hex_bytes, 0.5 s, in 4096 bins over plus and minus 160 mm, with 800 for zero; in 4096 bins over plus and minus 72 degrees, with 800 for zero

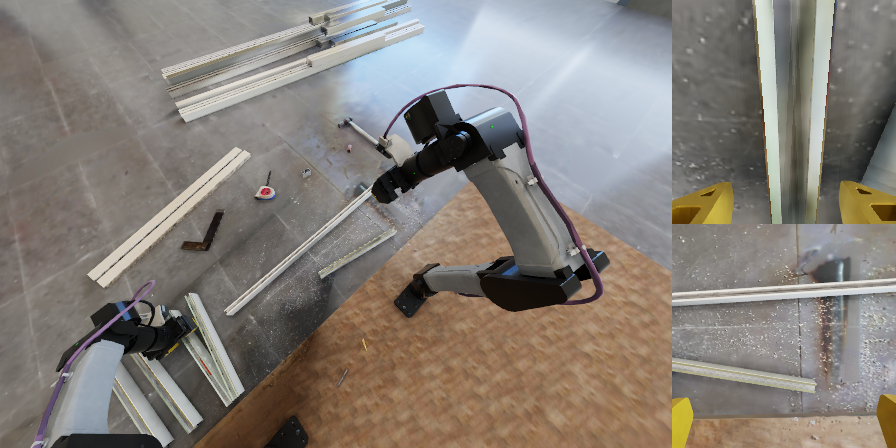R 146 415 326, -29 90 33, 75 0 66, 92. L -477 695 -45, 0 100 0, 67 0 75, 49. Camera 729, 0 90 44, 100 0 0

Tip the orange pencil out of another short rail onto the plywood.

80080080080080080000D7FF7FF7F7800800800792
